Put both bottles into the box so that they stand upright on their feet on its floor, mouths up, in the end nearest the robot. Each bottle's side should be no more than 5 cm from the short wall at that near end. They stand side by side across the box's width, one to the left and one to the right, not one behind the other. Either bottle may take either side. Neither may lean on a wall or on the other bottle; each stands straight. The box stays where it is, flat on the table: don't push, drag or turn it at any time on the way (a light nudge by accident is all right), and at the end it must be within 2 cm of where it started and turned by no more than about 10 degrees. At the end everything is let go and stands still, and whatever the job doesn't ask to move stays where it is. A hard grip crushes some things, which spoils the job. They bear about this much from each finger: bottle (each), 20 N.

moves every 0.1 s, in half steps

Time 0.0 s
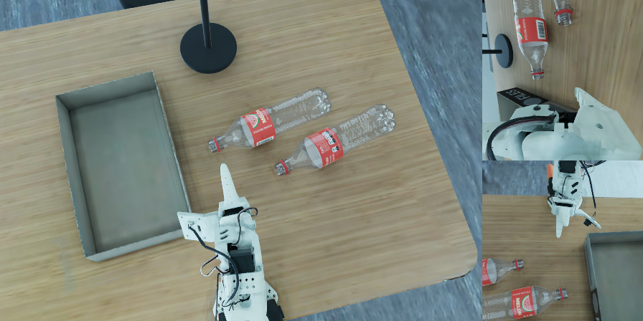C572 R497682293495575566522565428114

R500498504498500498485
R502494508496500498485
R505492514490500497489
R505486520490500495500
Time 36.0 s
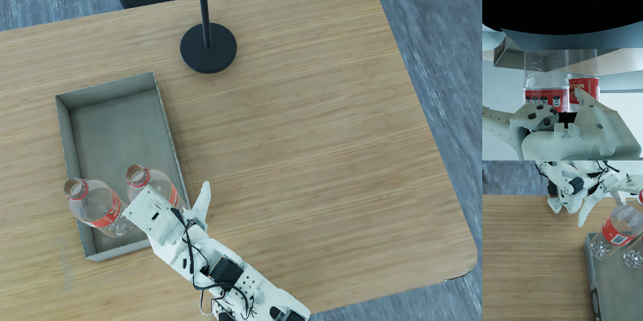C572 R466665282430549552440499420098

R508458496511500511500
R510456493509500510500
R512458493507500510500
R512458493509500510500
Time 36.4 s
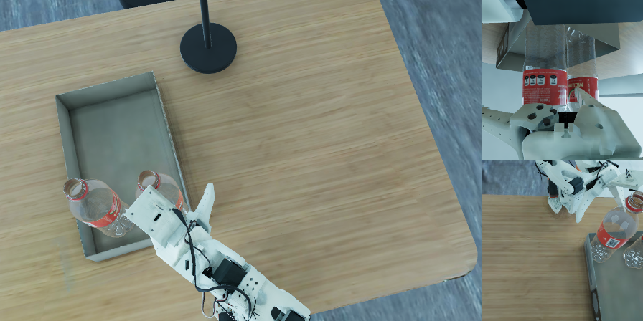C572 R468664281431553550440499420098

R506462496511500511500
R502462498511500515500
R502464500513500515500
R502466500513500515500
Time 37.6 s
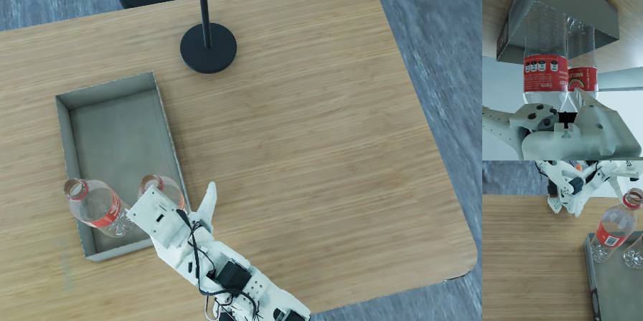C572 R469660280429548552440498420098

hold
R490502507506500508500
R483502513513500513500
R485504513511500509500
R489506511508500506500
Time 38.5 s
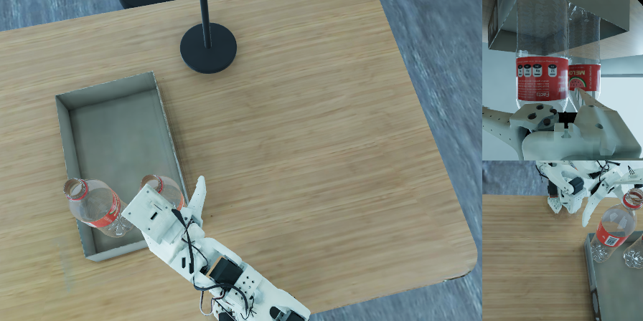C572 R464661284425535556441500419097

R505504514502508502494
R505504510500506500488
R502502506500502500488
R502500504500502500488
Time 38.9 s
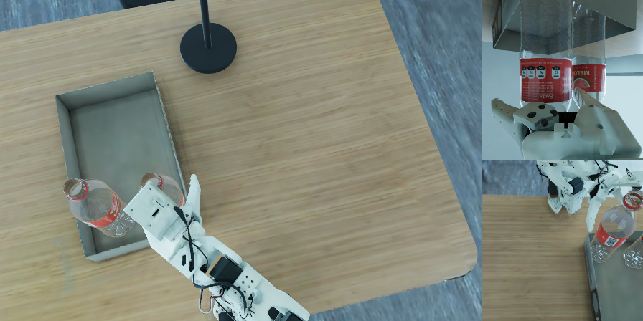C572 R465661285426534558439500421084

R500500502500502500488
R500502502500500498488
R502502502500502498488
R500500502500500500488
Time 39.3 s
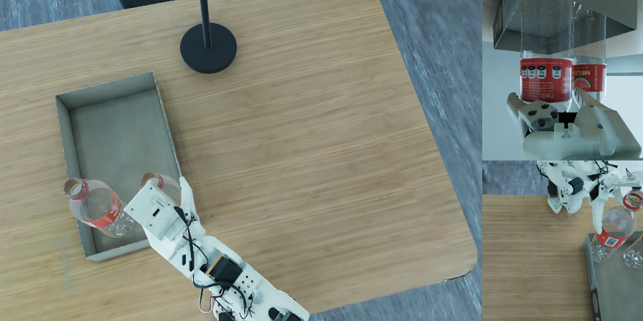C572 R465661285426534558438500421068

R500502502500500500488
R500500500500500500488
R500500500500500500488
R500502500500500500488
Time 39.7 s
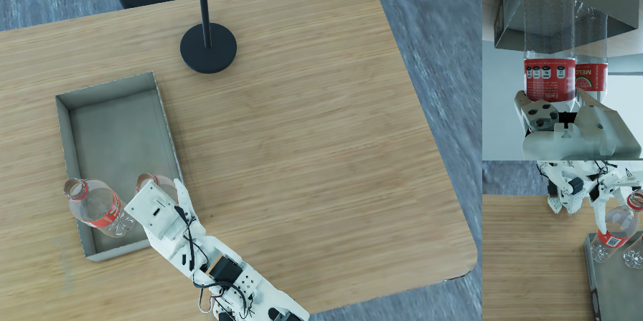C572 R465661285426534559438500422061

R500500500500500500488
R500502500500500500494
R500502500500500500494
R500502500500500500494
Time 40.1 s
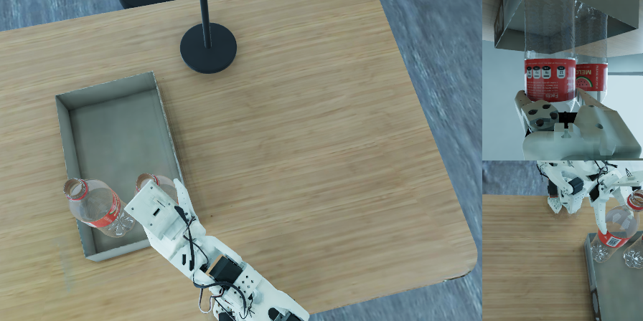C572 R465661285426534559438500422061

R500502500500500498504
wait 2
R498492500
R496484502
R490480507500500502500
R485478511502500506500
R481488513502500506500
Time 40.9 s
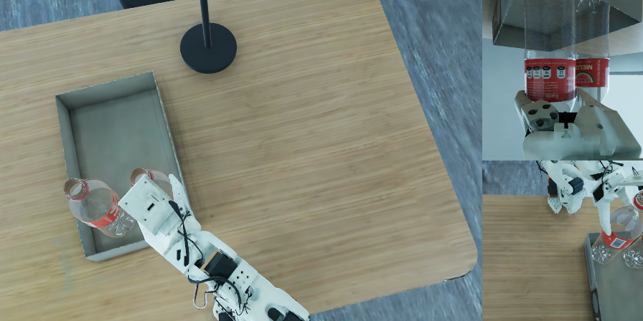C572 R463659287426533559438500422061

R483498511
R488500507
R492504504
R494508502
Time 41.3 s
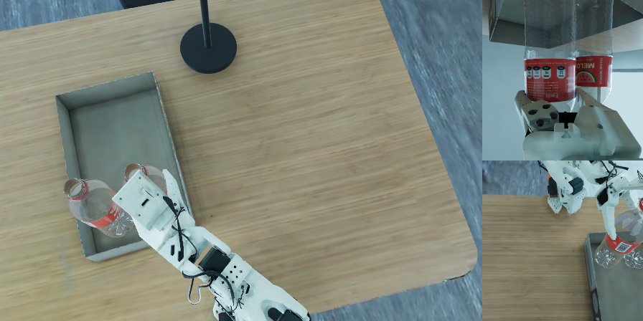C572 R461659288426532559438500422061

R494512500
R496510500
R498510500
R500506500
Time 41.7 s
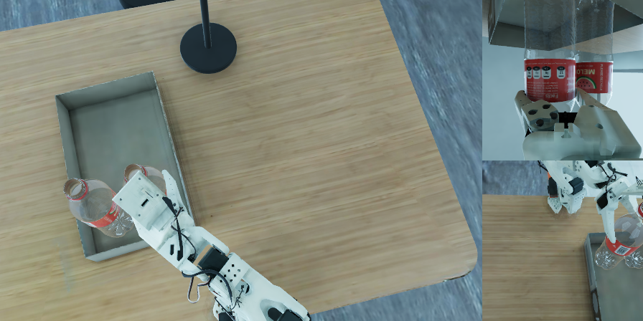C572 R460661289425531559438500422061

R500506500
R498506498
R500504498
hold
R500506500
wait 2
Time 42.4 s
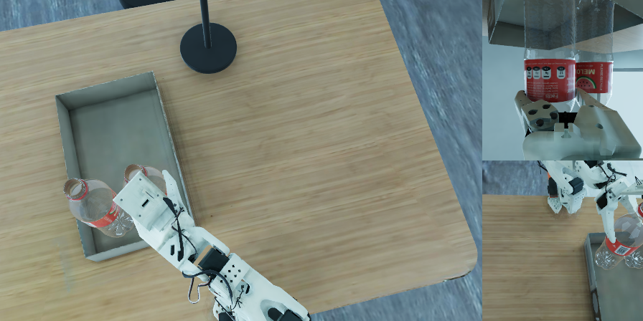C572 R460661289425530559438500422061

R500502500500500500536
R500500500500500500536
R500496500500500502527
R500492500502500504509
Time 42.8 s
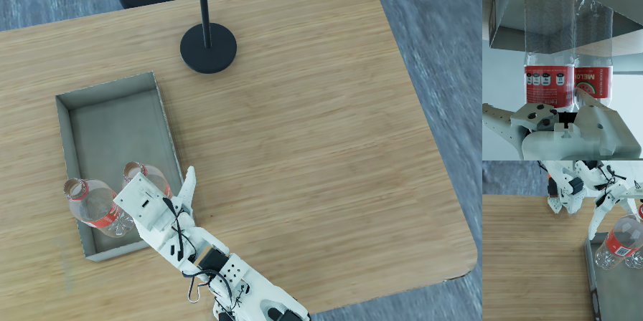C572 R460663289426533559438500422095

R500496500
R500496500
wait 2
R498494494500496500500
R497488488502494500500
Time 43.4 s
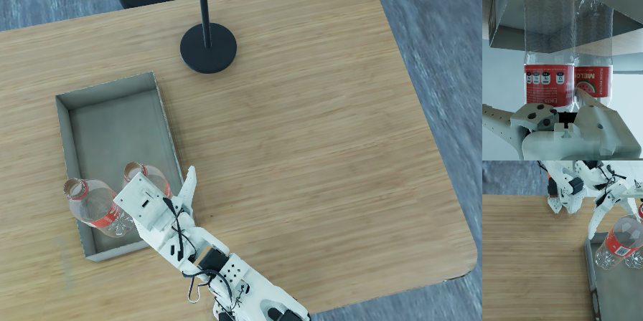C572 R460662289426532559438500422096

R505488486500496498500
R513490481496496494500
R521488479496496492500
R523488479496498492500
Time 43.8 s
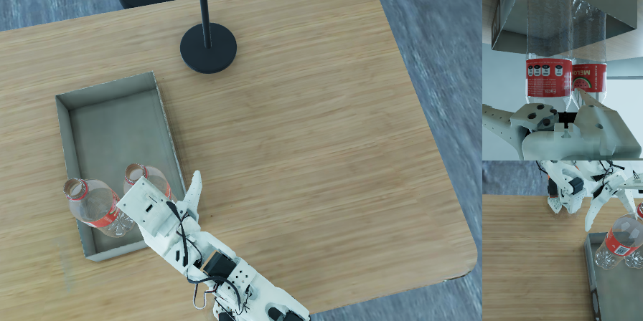C572 R464661285427538557439500421096

R521490479496496492500
R515490483498496494500
R507494490
R507496490500498498500
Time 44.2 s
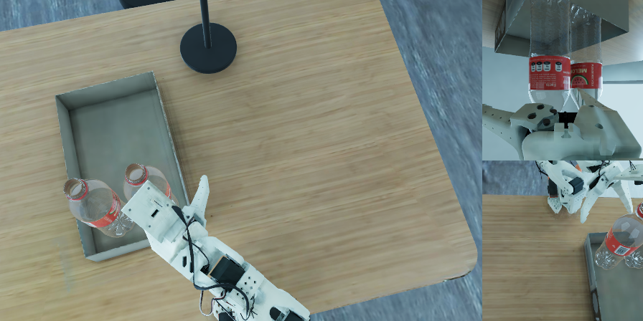C572 R466659283428542555439500420096

R509496489498498496500
R511492489
R511494487498498496500
R511496487498498494500
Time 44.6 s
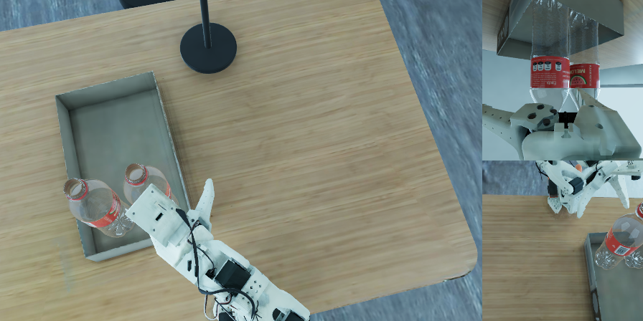C572 R468659281429545554440500420096

R508496492
R502498496
hold
hold
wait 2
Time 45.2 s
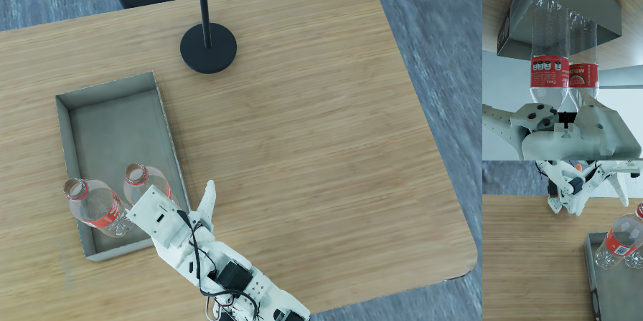C572 R469658281429546553440500420096

hold
hold
hold
hold
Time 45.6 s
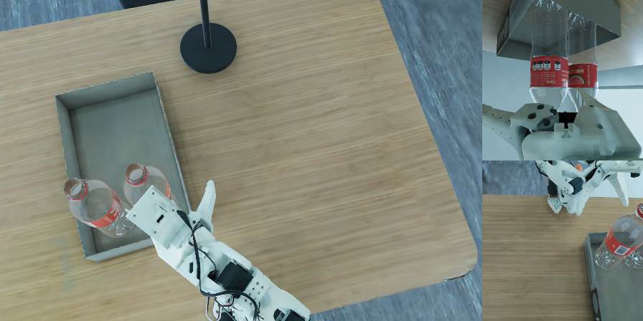C572 R469658280429546553440500420096

hold
hold
hold
hold
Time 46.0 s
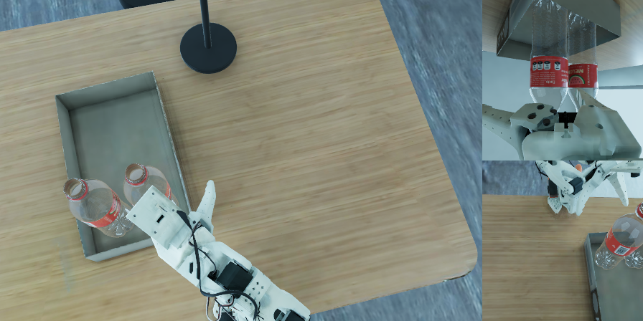C572 R469658280429546553440500420096

hold
hold
hold
hold
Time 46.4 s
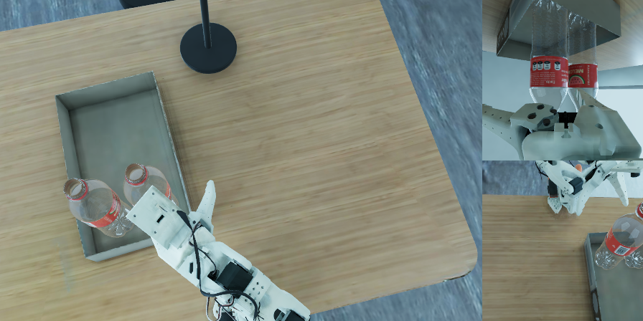C572 R469658280429546553441500420096

done
